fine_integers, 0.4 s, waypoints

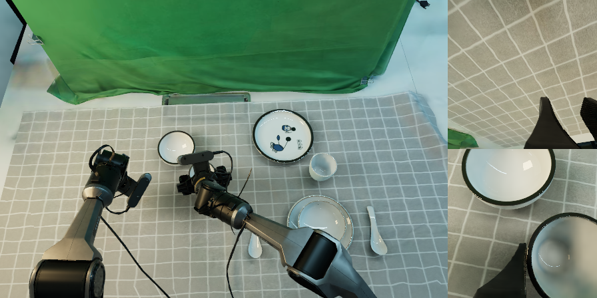R 391 120 60, 56 15 -81, 24 -97 -1, 75. L 345 363 104, 15 33 -93, -90 44 2, 35. Camera 30 37 971, 44 2 -90, 1 -100 -2
39070,11983,6009,-28894,-3521,-9295,7461,34528,36281,10444,-14886,23958,2981,3501

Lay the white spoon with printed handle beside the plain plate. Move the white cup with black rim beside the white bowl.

37835,11487,7450,-29040,-3448,-9297,9392,34544,36288,10464,-14880,23952,2971,3568
